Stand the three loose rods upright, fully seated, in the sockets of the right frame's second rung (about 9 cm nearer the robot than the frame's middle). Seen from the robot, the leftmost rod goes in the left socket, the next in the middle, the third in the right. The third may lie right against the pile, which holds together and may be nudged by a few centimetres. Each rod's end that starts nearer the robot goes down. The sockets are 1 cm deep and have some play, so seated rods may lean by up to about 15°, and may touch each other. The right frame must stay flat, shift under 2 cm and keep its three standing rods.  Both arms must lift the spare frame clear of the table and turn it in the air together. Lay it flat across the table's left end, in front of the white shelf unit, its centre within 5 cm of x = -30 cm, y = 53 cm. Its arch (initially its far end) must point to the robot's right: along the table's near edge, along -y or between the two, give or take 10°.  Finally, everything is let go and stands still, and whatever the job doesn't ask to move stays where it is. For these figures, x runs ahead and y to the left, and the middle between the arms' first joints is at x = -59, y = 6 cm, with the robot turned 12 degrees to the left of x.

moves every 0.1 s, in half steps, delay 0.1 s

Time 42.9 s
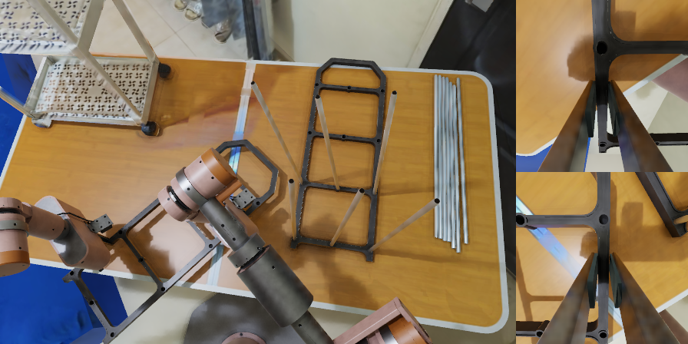C569 R470692293513599510560500420012e519639232 L394692286501600499560499420012e329649250

R421500448480544531500 L419498571500544502490
R411500458483542534500 L415498578500542502490
R402498472487540536500 L415498582502538500490
R397496479487538536500 L418500583500536500490
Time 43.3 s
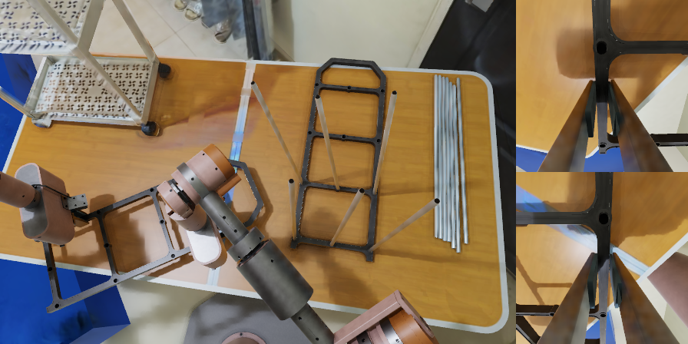C569 R451692284490599497531500405012e519638234 L378692302501600499531499405012e312638260

R396496492490534537500 L421498587500534502490
R394496501494534538500 L421498591500532502490
R391496509497532542500 L423498590500530500490
R391496516497530544500 L425498590500528500490e473458528
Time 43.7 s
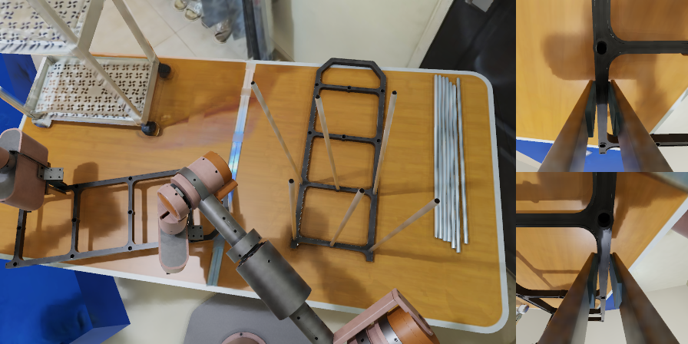C569 R429691284461592499505501400012e519639233 L362691320501600499505499400012e301627267

R390498520500528545500e501512484 L425498588500526502490e481464527
R388498522502526547500e502512483 L425498586500524500490
R410518518503518540500 L436518565500516500490
R431538511503512534500 L448536544500510500490
